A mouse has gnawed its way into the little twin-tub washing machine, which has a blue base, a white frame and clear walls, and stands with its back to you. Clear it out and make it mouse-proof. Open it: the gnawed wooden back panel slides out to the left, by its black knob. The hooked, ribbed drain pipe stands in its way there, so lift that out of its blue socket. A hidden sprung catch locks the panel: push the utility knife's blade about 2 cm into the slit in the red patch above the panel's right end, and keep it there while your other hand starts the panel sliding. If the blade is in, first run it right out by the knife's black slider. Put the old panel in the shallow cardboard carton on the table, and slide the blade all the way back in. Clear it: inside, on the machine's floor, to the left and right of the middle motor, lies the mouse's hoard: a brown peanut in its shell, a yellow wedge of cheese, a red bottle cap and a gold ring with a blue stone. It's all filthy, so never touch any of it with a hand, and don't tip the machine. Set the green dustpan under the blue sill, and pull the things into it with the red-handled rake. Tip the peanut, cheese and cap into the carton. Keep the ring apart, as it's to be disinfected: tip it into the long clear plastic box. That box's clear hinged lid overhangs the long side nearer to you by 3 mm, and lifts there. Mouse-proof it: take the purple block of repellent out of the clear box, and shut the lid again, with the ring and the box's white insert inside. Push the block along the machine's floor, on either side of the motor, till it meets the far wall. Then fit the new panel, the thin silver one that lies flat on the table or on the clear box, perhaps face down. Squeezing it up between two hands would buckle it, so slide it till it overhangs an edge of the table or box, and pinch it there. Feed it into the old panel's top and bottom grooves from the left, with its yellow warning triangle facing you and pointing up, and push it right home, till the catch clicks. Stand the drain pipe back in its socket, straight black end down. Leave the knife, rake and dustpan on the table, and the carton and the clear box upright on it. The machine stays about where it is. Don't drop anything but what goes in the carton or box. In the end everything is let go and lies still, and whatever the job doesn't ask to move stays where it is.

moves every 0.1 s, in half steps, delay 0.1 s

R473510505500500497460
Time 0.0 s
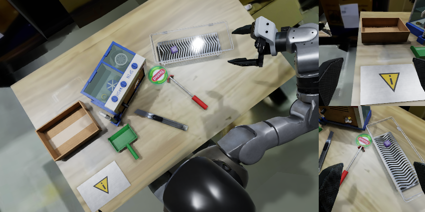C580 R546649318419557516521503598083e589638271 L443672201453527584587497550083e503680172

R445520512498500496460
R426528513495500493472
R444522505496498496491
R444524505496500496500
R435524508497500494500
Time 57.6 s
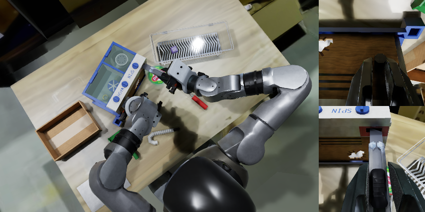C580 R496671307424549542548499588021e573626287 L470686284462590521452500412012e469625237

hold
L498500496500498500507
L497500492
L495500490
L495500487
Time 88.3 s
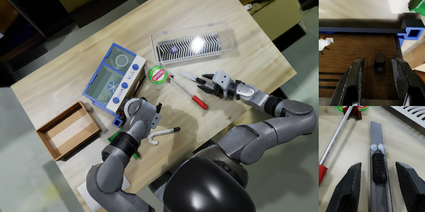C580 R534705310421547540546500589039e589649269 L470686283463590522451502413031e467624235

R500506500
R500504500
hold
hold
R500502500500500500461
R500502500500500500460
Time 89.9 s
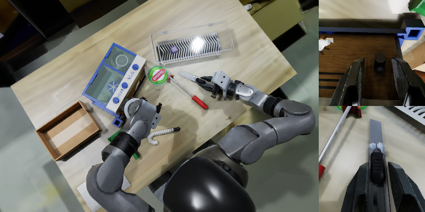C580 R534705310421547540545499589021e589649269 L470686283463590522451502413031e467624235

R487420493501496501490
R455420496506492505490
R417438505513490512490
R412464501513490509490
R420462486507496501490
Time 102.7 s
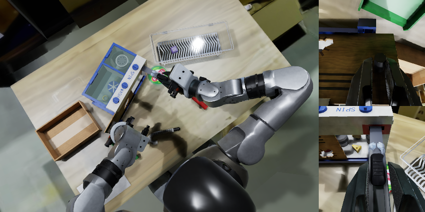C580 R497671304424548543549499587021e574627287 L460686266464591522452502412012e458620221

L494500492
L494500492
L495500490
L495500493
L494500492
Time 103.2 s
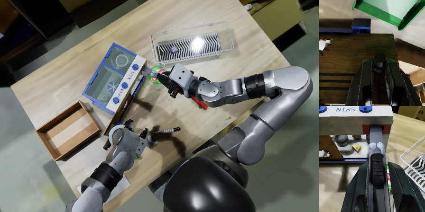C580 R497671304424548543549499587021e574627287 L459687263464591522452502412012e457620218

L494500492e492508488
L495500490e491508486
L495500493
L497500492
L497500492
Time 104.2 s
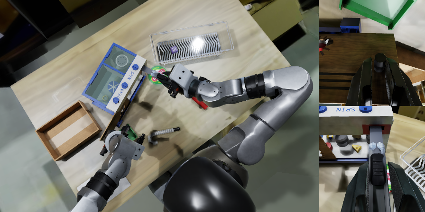C580 R497671304424548543549499587021e574627287 L457686259464590522452502412012e455621214

L495500490
L495500490
L494500492
L494502492
L495502493
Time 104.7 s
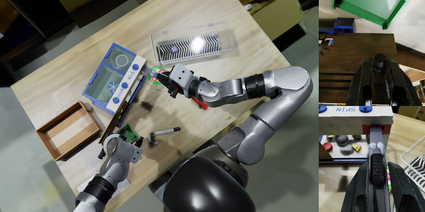C580 R497671304424548543549499587021e574627287 L455686257464590522452502412012e455621211

L497500492
L495500490
L495502490
L497502492
L495502490
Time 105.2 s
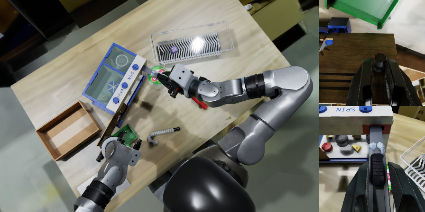C580 R497671304424548543549499587021e574627287 L454687255463590522452502412012e455620209

L495500490
L495500490
L497502492
L497502492
L495502490
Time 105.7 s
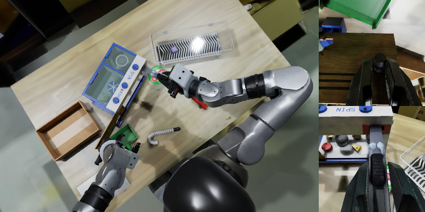C580 R497671304424548543549499587021e574627287 L453686253463590522452502412012e454620206

L495502490
L497502492
L497502492
L495502490
L495502490
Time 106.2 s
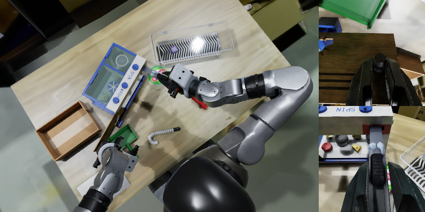C580 R497671304424548543549499587021e574627287 L452687251463590522452502412012e454620204

L497502492
L497502492
L495502490
L495502490
L495502490
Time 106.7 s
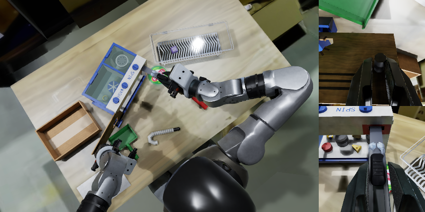C580 R497671304424548543549499587021e574627287 L451687249463590522452502412012e454620201

L495502490
L495502490
L495502490
L497502492
L495500490
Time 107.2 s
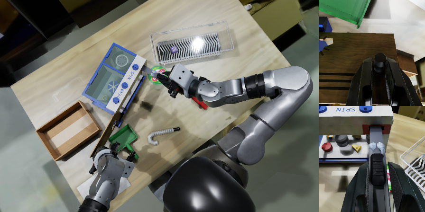C580 R497671304424548543549499587021e574627287 L449686247463590522452502412012e455620199

L495500490
L495502490
L497502492
L497502492
L495502490e498510485
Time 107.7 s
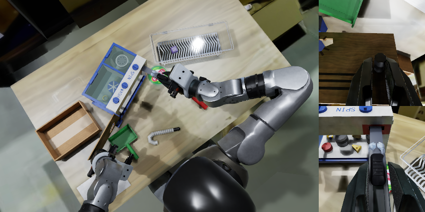C580 R497671304424548543549499587021e574627287 L448686245463590522452502412012e455620196

L495504490e499510483
L497502492
L494498495
L494500492
L495500490
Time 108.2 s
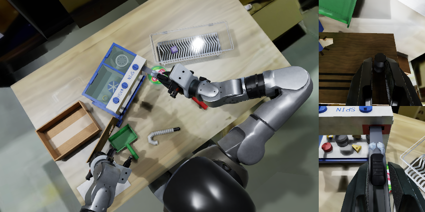C580 R497671304424548543549499587021e574627287 L447686243464590523451503413012e455622193

L495502490
L497502494
hold
hold
hold
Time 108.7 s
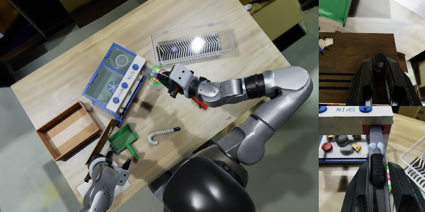C580 R497671304424548543549499587021e574627287 L446686242463590523451502413012e456622191

R507502495 L505498480500500500490
R514502491 L511492461
R519502488 L528484461501494499490
R521504484 L541482470501488496490
R519504482 L527486495505474494490
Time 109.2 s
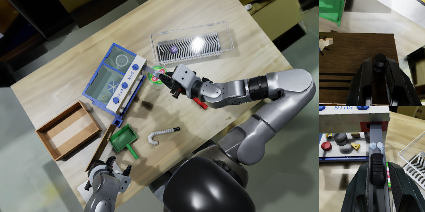C580 R499671304424548544551500586021e576628285 L448684237462590523454504411012e457622185

R519504482 L508488512511462494490
R519504479 L494488524514454494490
R519504479501496496490 L491488524514452494490
R520510481500494494490 L490488526515452492490
R523516483497494494490 L488490525515452492490e487510537
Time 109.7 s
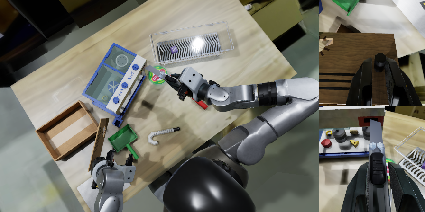C580 R504670302424547546552500586021e582630280 L449680240459589520480513403012e456621190

R522522493498496496490 L485488525517452491490e487514532
R521526501497496497490 L487486526519454491490
R523532508496496496490 L486482527522456491490
R526536513494498495490 L488486525522456488490
R526536510496498496490 L488488525525458485490
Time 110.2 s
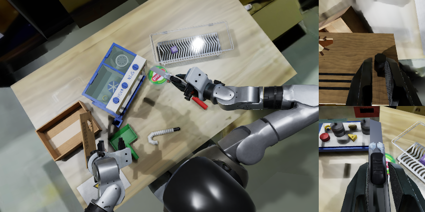C580 R508673303423547544550501587021e585631276 L446678245459590517514525404012e454623197

R526536507496498496490 L490490523526460483490
R530538503e504496493 L491490522528462482490
R530538500496498496490 L492490523529466483490
R531536493 L491490522530468482490
R529532492 L492490520532470480490
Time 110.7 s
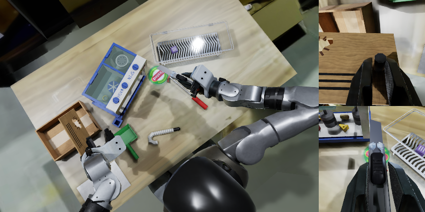C580 R513679305423548543550502587021e586632274 L444678249465591523544538418012e453626198

R532536489 L491488519535470480490
R533538487497500494490 L492486520535470480490
R533538484497500494490 L491484522535470480490
R532536483496498496490 L491484522535470480490
R531534485496498496490 L490484520535470480490
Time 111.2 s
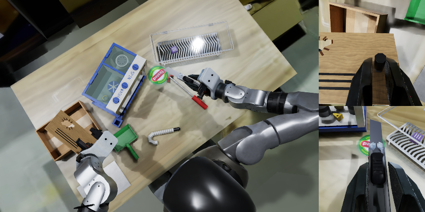C580 R519684305424547544551501586021e589634271 L443677253472589536567545441012e452632195

R532534486496498496490 L490482520535470480490
R532534486496498496490 L490482520536470482490
R532536486496498496490 L488482519536470482490e500542492
R532536483496500496490 L490484523535470480490
R533534484496500496490 L488480525533470482490
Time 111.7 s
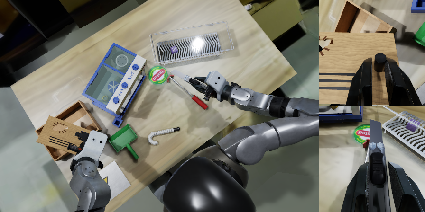C580 R525689305424547545551501586021e590636267 L441678256476584550585542469012e452640192

R533534484497502494490 L485478525535468483490
R535532486497502494490 L485484522533468482490
R535532486496504496490 L485486522532466480490
R536532487496504496490 L481486521530466482490
R533530487496504496490 L482490519528466482490e506534514
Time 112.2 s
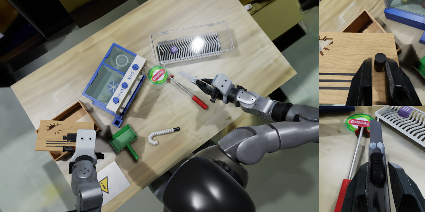C580 R532693305426547548554500584021e592639263 L438677261475575562595532500012e453652195

R533532487496504496490 L481492518526464481490e508530512
R528532488496504496490 L488496522527466476490
R522534488496504496490 L491498524527468476490
R515534487494502495490 L485498522525466479490
R511536485494500495490 L484498520525466479490
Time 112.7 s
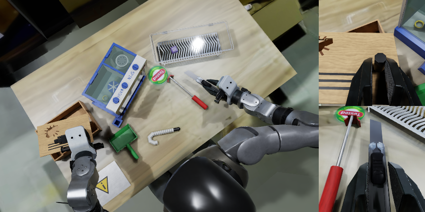C580 R537698306428546552558498581021e592643260 L435678266468567567594514531012e455661199

R508534486494498495490 L485502519523468481490e513524509
R506532484494498497490 L485500513521472484490e507512495
R506528484494498497490 L494498516516478485490
R505524483493498496490 L501502517514486488490
R505522483494498495490 L503502514512490490490
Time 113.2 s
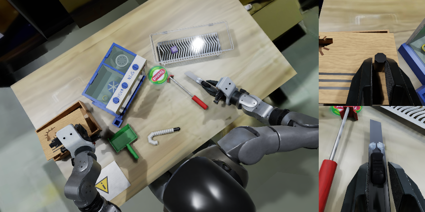C580 R537702306428546553558498581021e592647260 L431679269461563568585496553012e458667203

R505520483494498495490 L498500509511488491490
R506520484494498495490 L496498510510488493490e503504500
R505520483493498496490 L499500510510488493490e501504499
R504520484494498497490 L503500508508492494490
R504518484493498496490 L506498508506498497490
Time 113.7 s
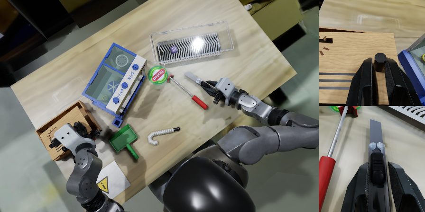C580 R537703306428546553558498581021e592648260 L430681270457561567578488561012e460669203

R505514483493498496490 L509496508
R505512483493498496490 L510496507
R505512483493498496490 L509494505
R505512483493498496490 L507494504
R505512483493498496490 L509494505
R505512483493498496490 L509494505
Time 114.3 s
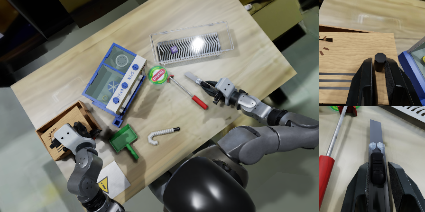C580 R537704306429546553558498581021e591649260 L429681270457561566577487562012e460669203

R502510486494498497490 L509494505
R500504492 L509494505
R500502494 L509494505
R498502496 L509494505
L507494504
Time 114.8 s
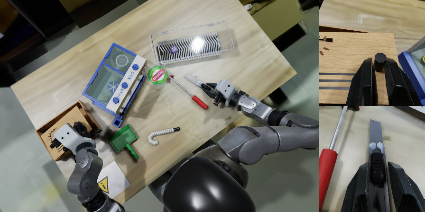C580 R538705304429548551558499582021e592649259 L429681271457561566577487562012e460669203

L507494504
L507496504
L507496504
L507494504
L506496505
L506496505
L507496504
L504494504
L504494504
L506494503
L504494504
L504494504
L506494503
L504494504
L504494504
L506494503
L504494504
L504494504
L506494503
L504494504
L504494504
L504494504
L504494504
L504494504
L506496503
L506496503
L503498503
hold
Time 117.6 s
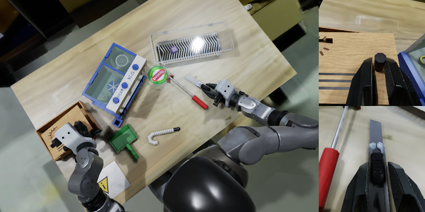C580 R538705304429548551558499582021e592649259 L430681271457560567578486561012e460669203

hold
R501500501500500500520 L497520506500504497490
R501500501500500500520 L496542510500508497490
R501500501500500500516 L476540508
L461522504
R518476489 L458508505
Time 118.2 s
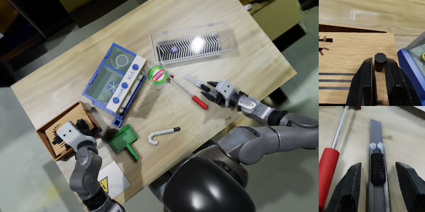C580 R538705304428548550557499582039e592648259 L429686273462561570580484558012e460669203

R532458480 L463506501
R532446480 L470504500
R522446491503502506500 L474502498
R513462498 L483500498
R498476509494504492500 L487512496
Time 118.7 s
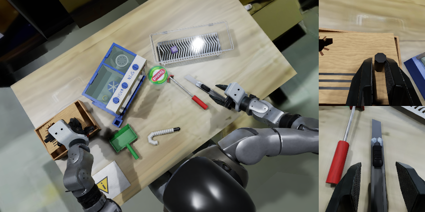C580 R544698299429550549557499582039e593638257 L424687274462561569580484558012e458667204

R487488518487504482500 L491520498
R485494516484506479500 L493522496
R487498518488508484500 L496520496
R491500516491506486500 L499516499
R492502514493504490500 L497512500
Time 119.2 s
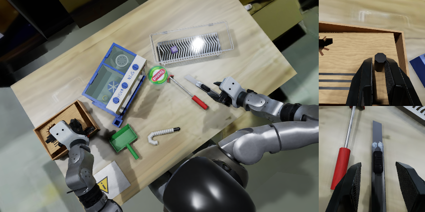C580 R541696300436562544556499583039e591629263 L423691274462561569580485558012e459667203

R495502514494504492500 L496510499
R496502513494504492500 L497510497
R496504510494504489500 L497512497
R495502512495504490500 L497512497
R496500510497504494500 L496508499
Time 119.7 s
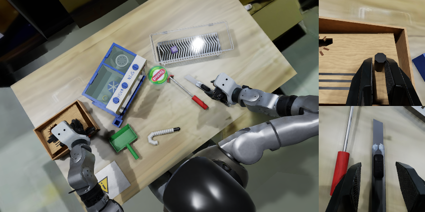C580 R539697302440569541555499583039e589627268 L423693274461561569580485558012e460668203

R502500510499506499500 L497504497
R505500507
R505500507
R506500505
R506500505
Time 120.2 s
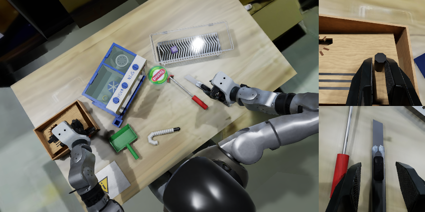C580 R538697302442571540556499583039e588626270 L423694274461561569580485558012e460669203

R504500504
R503500506
R503500506
R506500505
R506500505
R503500506
R503500506
R504500504
R506500505
R506500505
R503500506
R505500507
R505500507
R506500505
R506500505
R505500507
R505500507
R505500507
R506500505
R506500505
R505500507501504499460 L500500500500500500514
R505500507501502499460 L499500501500500500513
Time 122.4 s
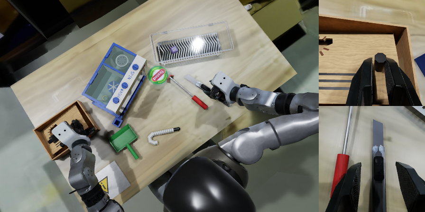C580 R538697302442571540556499583032e588626270 L423694274461561569580485559013e460669203

R504500504500502500475 L500500500500500500509
R503498506500502500495
R505498507
R505500507
R505500507
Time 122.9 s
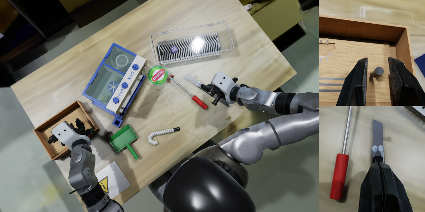C580 R538697302442571540556499583000e588627270 L423694274461561569580485559023e460669203

R506500505
R506500505
R505524507501506499500 L501478496
R505548510501508499500 L502454489499498499500
R510548509500508497500 L511436485
R520538502497506494500 L515428487
R518526498497504494500 L514454491
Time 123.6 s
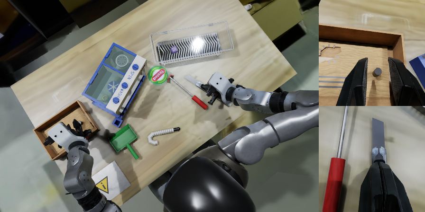C580 R537702303442570541558500582000e587631273 L423686272460561568579486560023e459667203

R510520501 L508480497
R529520489 L504498498
R550520475498502493500
R561516466497502492500
R562516465497502492500
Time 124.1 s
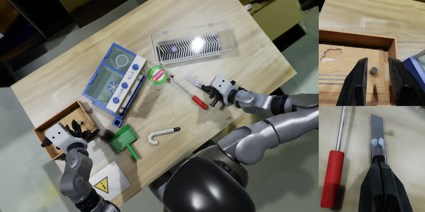C580 R539703302440568543558500581000e589633271 L424682271460561568579485559023e458665203

R562516465497502492500
R562516465497502492500
R564516463495502490500
R565516462495502490500
R550516472495502490500
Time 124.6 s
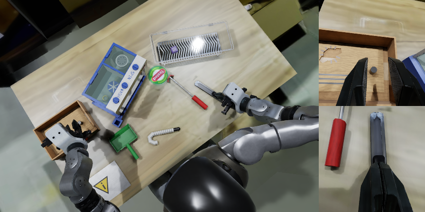C580 R548703295440567543558500581000e591631264 L424682271461562568579485559023e458665203

R535516483495502490500
R525502488494502489500
R524488489495502490500
R520486494495504493500e497472489
R507488501e501488487
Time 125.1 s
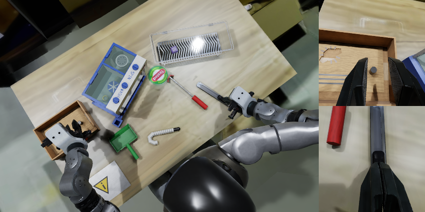C580 R554702292444572541557499582000e591627261 L424682271461561569579485559023e458665203

R500494506
R513496498
R520494494
R521492492
R517492494
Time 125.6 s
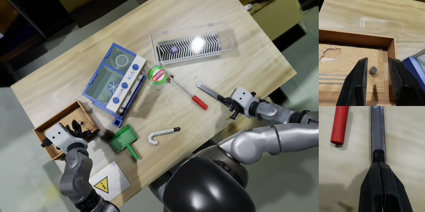C580 R554700291443572540558499582000e591625260 L424682271461561569579485559023e458665203

R518494495501502499500
R518494495
R518496495
R518496495
R517498496501502499500
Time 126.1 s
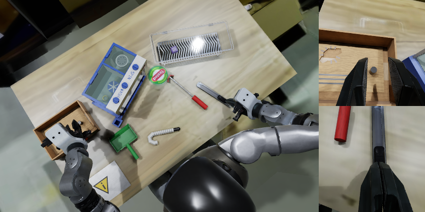C580 R556699289443571541558500582000e591624258 L424682271461561569579485559023e458665203

R515500498
R513502498
R513502498
R511502500
R511502500
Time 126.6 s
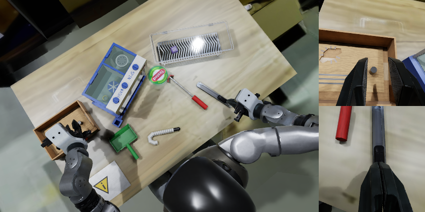C580 R556698289442570541557499582000e591623257 L424682271461562569579485559023e458665203

R513504498
R513504498
R514504499
R513504498
R513504498
R513504498
R514504499
R514504499
R511504500
R511504500
R511504500
R513504498
R513504498
R513504498
R514504499
R514504499
R510502498
R507502498
R507502498
R508502500
R508502500
R506504505501506499500 L503500500499514510508
R505504513504510501500 L506500497497528519509
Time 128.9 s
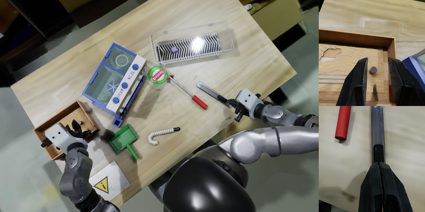C580 R557698289442571541557499582000e591624257 L424682271461561569580485558024e457665202

R499502516506514503500 L507502498494536527505
R494500516507516504500 L511506500491538527500
R489500515507514504500 L511506500491538527500
R488498516506514505500 L511506500491538527500
R488498513506512505500 L511504500494538527500
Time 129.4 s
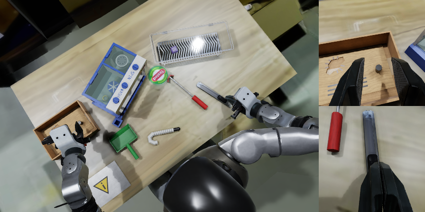C580 R555698293444566550564496577000e592626256 L426682270469559575593503536031e455660196

R486498515507514504500 L510502501494540527500
R488498516509514505500 L508500500493540529500
R486498515507512504500 L510504498493538529500
R486498515507512504500 L510504495493538529500
R485498513506512505500 L511504497493538529500
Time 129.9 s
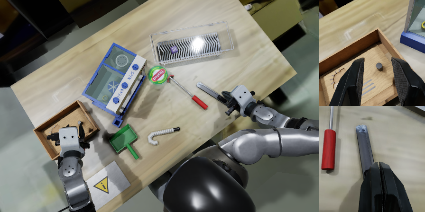C580 R551697297447560559571494570000e593630255 L429682270482558579597522506031e454656192

R484498515507512507500 L514506491493538529500
R485498513507512507500 L518506489495538528500
R485498513507512504500 L524506486495538528500
R485498513507512504500 L531510485494538527500
R484498515509510505500 L537510480495538528500
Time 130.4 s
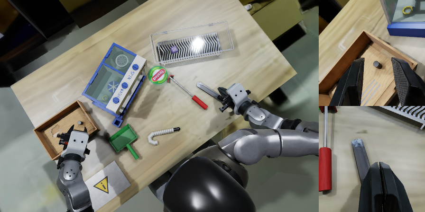C580 R548696301450553568578493562000e593635254 L433683268493559580589540478031e455654188

R484498515509510505500 L544510478495538528500
R484496512507510504500 L551510477497540527500
R484496512506512505500 L554512477498540528500e512504473
R482496513507512507500 L554514474497540527500e513504474
R481496515509512505500 L550508475498540528500
